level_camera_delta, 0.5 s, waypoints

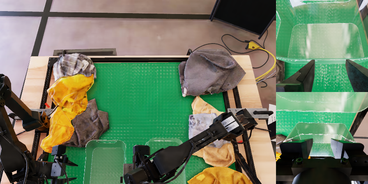R -13 891 72, -42 91 1, 1 1 -100, 41. L -243 891 75, 69 72 1, 0 2 -100, 39. Camera 1032, 0 91 42, 100 0 0

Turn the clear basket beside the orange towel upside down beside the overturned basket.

R488529500500500501499 L499534501500501500501
